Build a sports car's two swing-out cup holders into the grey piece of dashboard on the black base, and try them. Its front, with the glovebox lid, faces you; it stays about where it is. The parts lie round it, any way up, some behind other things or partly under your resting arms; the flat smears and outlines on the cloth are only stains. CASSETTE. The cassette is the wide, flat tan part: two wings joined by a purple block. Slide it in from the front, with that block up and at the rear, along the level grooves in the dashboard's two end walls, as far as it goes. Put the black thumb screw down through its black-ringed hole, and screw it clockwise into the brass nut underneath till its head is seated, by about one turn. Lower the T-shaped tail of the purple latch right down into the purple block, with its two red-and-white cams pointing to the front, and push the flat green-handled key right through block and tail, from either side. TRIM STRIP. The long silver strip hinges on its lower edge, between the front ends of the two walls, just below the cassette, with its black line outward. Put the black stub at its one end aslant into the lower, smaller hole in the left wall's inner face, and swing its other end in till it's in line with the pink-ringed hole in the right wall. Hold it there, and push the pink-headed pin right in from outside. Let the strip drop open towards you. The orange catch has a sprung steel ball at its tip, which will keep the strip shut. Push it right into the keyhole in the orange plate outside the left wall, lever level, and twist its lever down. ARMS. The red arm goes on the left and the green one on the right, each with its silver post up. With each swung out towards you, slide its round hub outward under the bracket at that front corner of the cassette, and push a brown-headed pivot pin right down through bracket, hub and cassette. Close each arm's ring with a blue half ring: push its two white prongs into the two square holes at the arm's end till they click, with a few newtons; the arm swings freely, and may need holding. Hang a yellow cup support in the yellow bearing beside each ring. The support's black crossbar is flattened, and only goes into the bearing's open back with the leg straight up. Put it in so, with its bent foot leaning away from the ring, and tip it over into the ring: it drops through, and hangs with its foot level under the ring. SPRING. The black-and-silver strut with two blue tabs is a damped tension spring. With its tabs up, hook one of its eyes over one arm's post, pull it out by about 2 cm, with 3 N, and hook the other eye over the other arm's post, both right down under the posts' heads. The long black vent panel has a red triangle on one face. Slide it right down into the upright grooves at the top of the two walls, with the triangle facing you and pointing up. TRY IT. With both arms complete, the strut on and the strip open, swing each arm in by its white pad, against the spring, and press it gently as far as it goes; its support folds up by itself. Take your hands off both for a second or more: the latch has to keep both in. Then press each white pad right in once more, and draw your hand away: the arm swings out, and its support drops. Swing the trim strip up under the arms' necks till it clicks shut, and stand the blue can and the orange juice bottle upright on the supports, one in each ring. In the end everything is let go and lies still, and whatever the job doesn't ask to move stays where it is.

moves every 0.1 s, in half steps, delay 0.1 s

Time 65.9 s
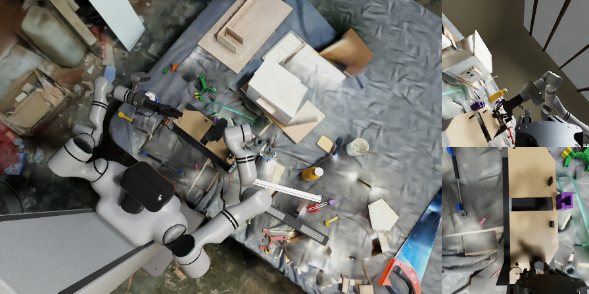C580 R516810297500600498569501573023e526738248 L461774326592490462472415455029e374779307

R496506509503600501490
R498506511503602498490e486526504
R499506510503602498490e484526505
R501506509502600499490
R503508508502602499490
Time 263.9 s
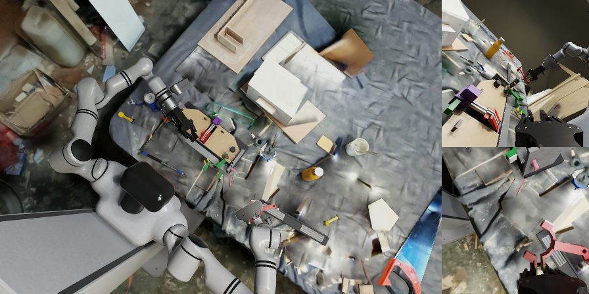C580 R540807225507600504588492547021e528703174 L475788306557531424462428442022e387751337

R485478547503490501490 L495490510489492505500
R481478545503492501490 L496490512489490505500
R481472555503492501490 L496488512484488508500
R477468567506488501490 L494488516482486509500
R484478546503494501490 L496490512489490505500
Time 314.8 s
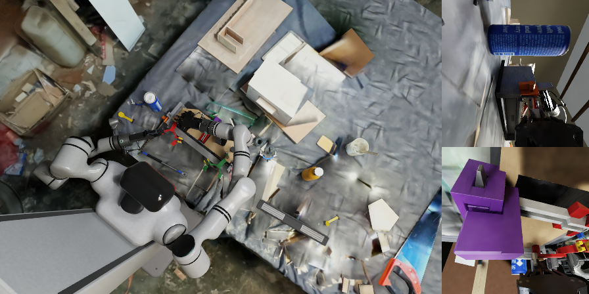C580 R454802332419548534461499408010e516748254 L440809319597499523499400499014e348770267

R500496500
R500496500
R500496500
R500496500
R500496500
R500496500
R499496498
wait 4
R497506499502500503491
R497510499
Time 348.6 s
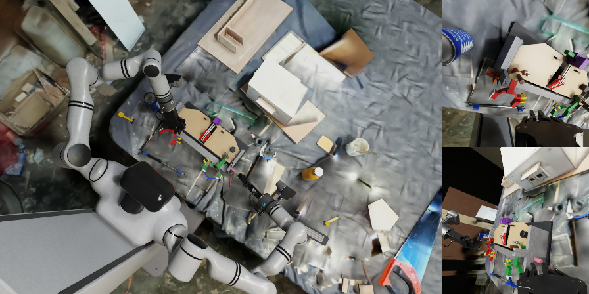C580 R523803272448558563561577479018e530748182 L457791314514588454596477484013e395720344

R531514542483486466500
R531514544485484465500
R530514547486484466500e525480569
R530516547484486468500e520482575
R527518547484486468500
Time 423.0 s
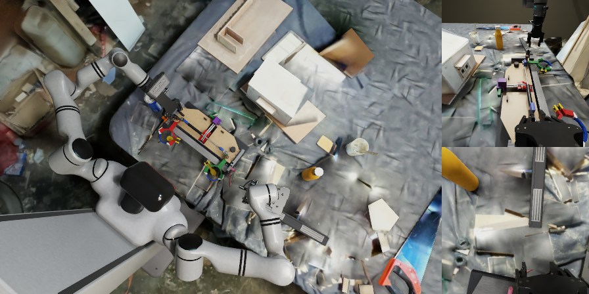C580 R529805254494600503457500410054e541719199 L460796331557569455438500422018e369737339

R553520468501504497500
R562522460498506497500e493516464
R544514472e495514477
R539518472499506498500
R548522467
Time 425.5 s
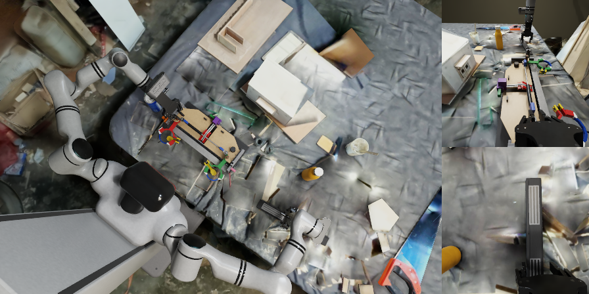C580 R569820228500600501451501413054e538726187 L460796331557569455438500422018e369737339

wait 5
R501518497
R500532496498502501500
R496528498
R498522501
R501518502
R500518500
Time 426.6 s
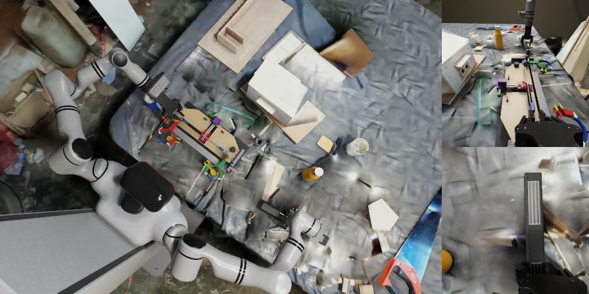C580 R569826227499600500450500413054e538729188 L460796331557569455438500422018e369737339

R500512500
R500512500
R500514500
R500516500
R500512500
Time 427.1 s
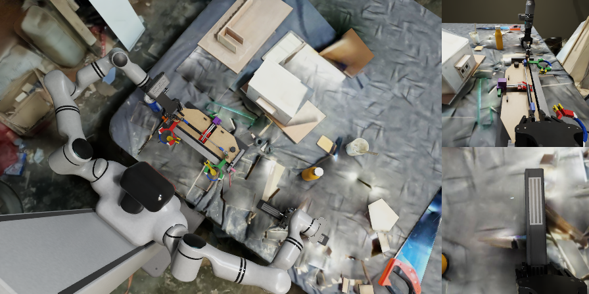C580 R569830227499600500450500413054e538731189 L460796331557569455438500422018e369737339

R500506500
hold
R500500500500500500460
R502500499500500500460
R502500503502500499460
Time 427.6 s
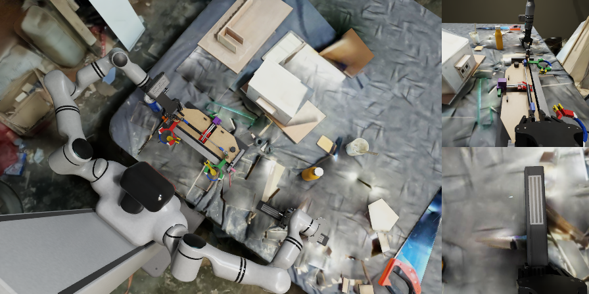C580 R569831227499600500450499413043e538732189 L460796331557569455438500422018e369737339

R502500503501500497460
R502500503501500497460
R502500503
hold
hold
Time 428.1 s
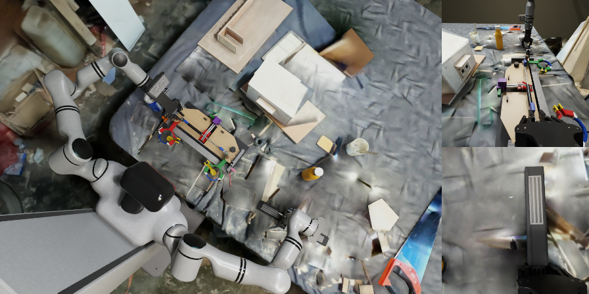C580 R569831227500600499450499413043e538732188 L460796331557569455438500422018e369737339

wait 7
R501480502 L508494471501512490500
R499460503503498501490 L516486443500522478500
R501466502 L511490455496516483500
R481470500503486505490 L511490457496516483500
R456464502506472510490 L517484442498522478500
R469472501507482507490 L512488452495516484500
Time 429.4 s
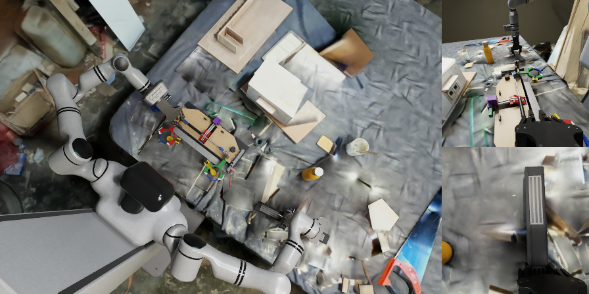C580 R565824228497600502458500409043e538728186 L463793320559560446427511432018e369742338

R469472496507482507490 L511490455496518483500
R452466500509472511490 L517486442498524478500
R467474500505482508490 L513488454496516486500
R466474495505480508490 L513486454496516483500
R452464500509470511490 L516482440498524475500
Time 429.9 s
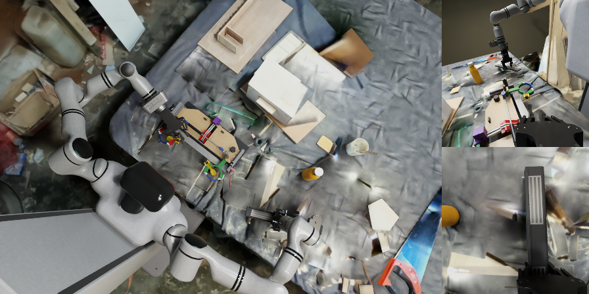C580 R556817227488599507476504403043e536723181 L466790308558550435419521445018e372748336

R464474499505482508490 L510488453496518483500
R466474498505482508490 L514488455496518483500e527532490
R452464500509470511490 L517484442498524478500e537538488
R465474501507480507490 L512488452498518485500
R466474498505480508490 L513488454498516485500
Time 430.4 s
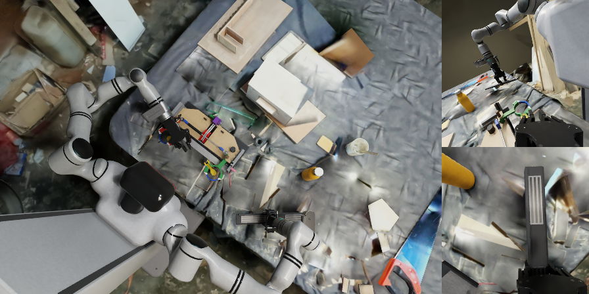C580 R545810228477597510498510400043e534720178 L469786294552538424415535460018e379756334

R452464500509470511490 L517486442498522478500
R465474501507480507490 L510490453496518483500
R466474498505482508490 L510488453496518483500
R451466498508472512490 L515484438498524478500
R463474502506480510490 L511488450498518485500
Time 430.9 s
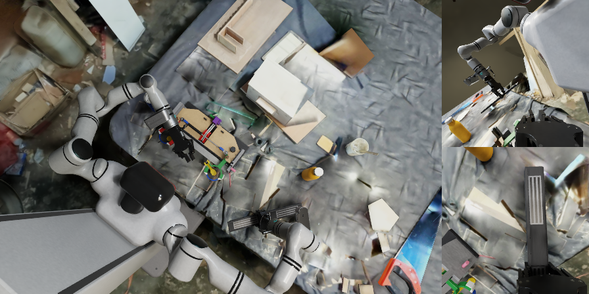C580 R535803227467594510518517403043e533718176 L472783283545529415417549473018e387760332

R464474499507478507490 L510488453498518485500
R452464500509470511490 L514486441498524478500
R464472499506480510490 L511488450496520483500
R465474501507478507490 L503494479498508494500
R451464501509468511490 L500500496
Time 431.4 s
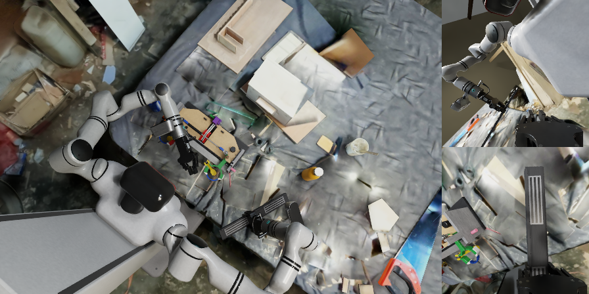C580 R525797227458590508536525410043e533717176 L475780271534521408422560485018e397763329

R439456501511464514490
R442456502511466514490
R441458500511464514490
R441458500511464514490
R439458501511464514490
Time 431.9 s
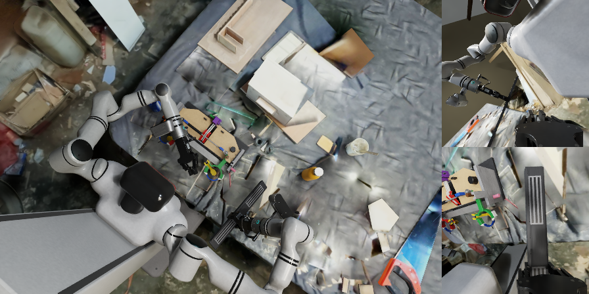C580 R511787227445584501557538427043e534717178 L475780271534521408422561485018e397763329

R441458500511464514490
R441460500512464516490
R442462502512464516490
R444474509512466519490
R449486516512468523490
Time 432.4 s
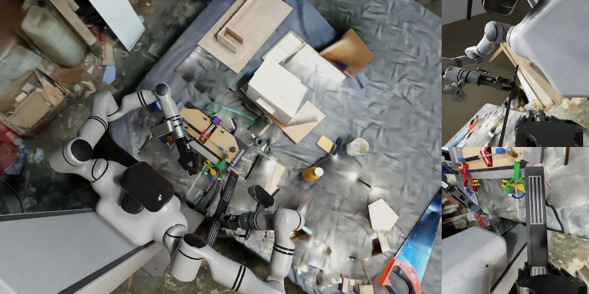C580 R496777227435576491570553452043e537720184 L475780271534521408422561485018e397763329

R451504524511474529490
R456514531511478531490
R460520545507484526490e509550563
R464518551503490519490e507536562
R479510537502496511490
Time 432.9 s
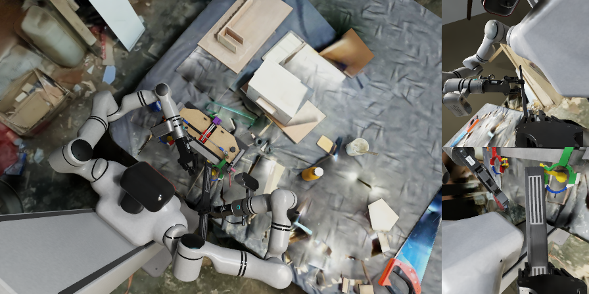C580 R484780235422560483562572469043e540732197 L475780271534521408422561485018e397763329

R484506531499502503490
R488504534494506499490
R489502535495506496490
R491500527497504495490
R492500521498502497490
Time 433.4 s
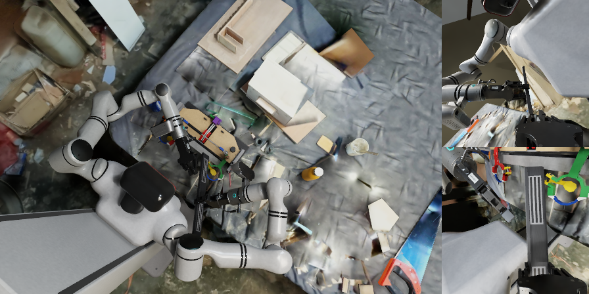C580 R481781243421559484560572465043e541735205 L475780271534521408422561485018e397763329

R494500516
R495500515497502499490
R495500515
R495502515499502498490
R495502515499504498490
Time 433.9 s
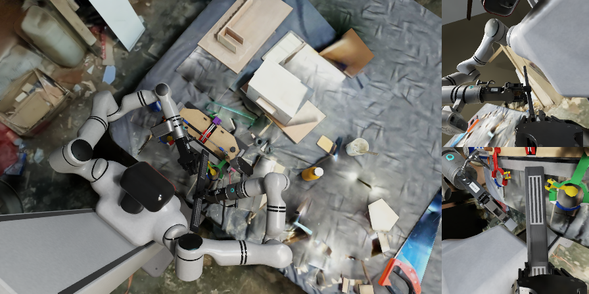C580 R479781247421559484560570462043e541735209 L475780271534521408422561485018e397763329

R498500508
hold
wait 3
L506502484501500502500
L510504467502498503500
L507502477
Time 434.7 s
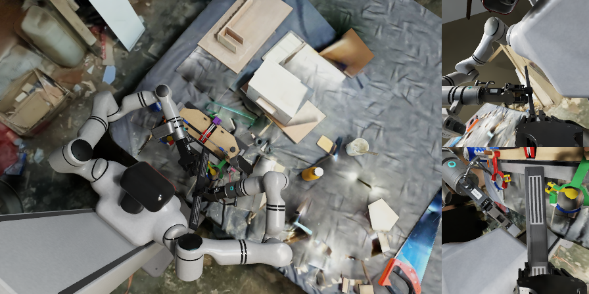C580 R479782249421560485560570461043e541735210 L476781268534522409421560485018e397763329

L506502484
L509504480
L505504485
L506504487
L507504486
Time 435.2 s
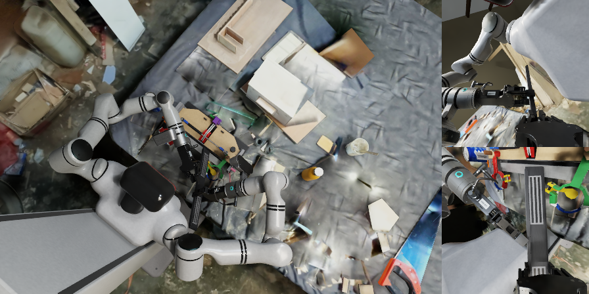C580 R479781249421560485560570461043e541735210 L478781264534523409421560485018e398765327

L505502485
L502502492
L504502491
L505504490
L506502487
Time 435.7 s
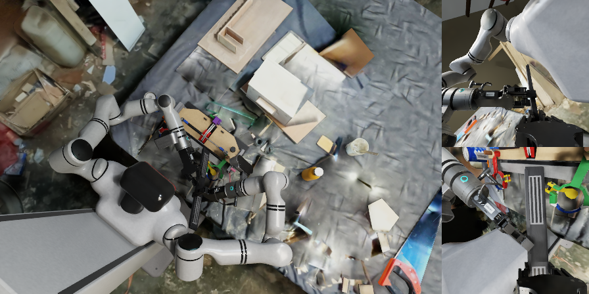C580 R479781249421560485560570461043e541735210 L479782261535523409421560485018e398766326

L504502488
L503500493500500500482
L501500497500500500482
L500500500500500500490
L500500500501500502490
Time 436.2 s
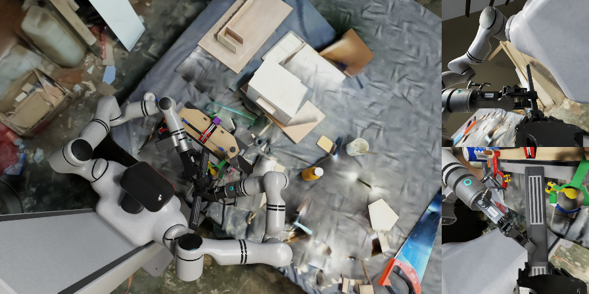C580 R479781249421560485560570461043e541735210 L479783259534523409421560485011e399766325

L500500500501500502490
hold
hold
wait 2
R499500503500500500514
R499500503500500500508
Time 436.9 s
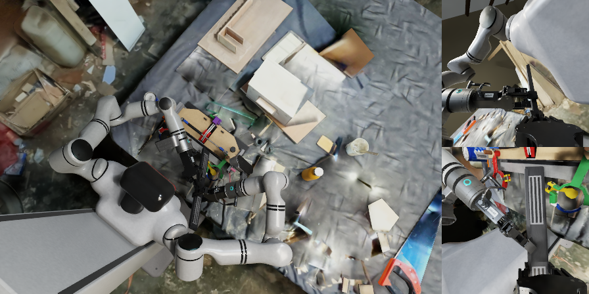C580 R479781249421560484560570461043e541735210 L479782259534523409421560485011e399766326

R498500501500500500506
hold
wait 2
R520486501
R541472505
R554478487
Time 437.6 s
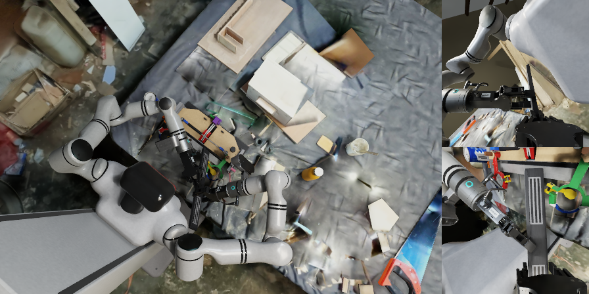C580 R482780249421559484560570461050e541734210 L479783259534523409421560485011e399766326

R556490464
R561498454
R562500456 L501496516500492507490
R561502454e502468477 L502492532500486514490
R559500455e503464482 L503492541502482515490
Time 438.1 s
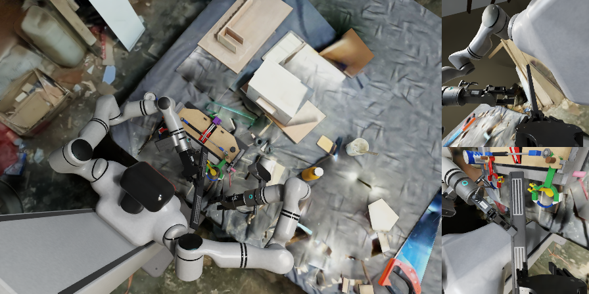C580 R496778241421559484560570462050e542730206 L479782260536525410419556483011e398765327

R539498472 L503496527501488509490
R538498471 L502498529501488509490
R552500459 L502494537501482513490
R560500452e500474500 L503492541502480515490
R537500469e501472502 L502498529502488511490
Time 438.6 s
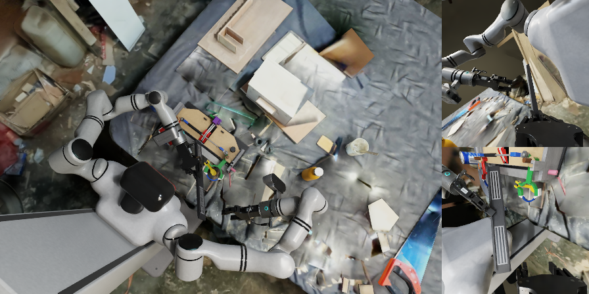C580 R508778231421559484560570462050e542725203 L480780268545530416416546472011e391762330

R515496493 L503494538504484514490
R503498501 L503490553502474522490
L503488564505472523490
Re500480504 L502492565505472526490
Re500476504 L504488566505472526490
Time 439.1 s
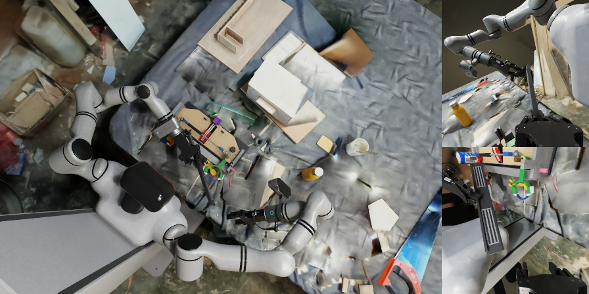C580 R511778229421559484560570461050e542722203 L480777280554540426416530455011e385754335

R504498502 L503488564506472525490
L503486564506472525490e487454518
L503486564506472525490e492454517
L502500563506472525490
Re499480506 L501510561505474523490
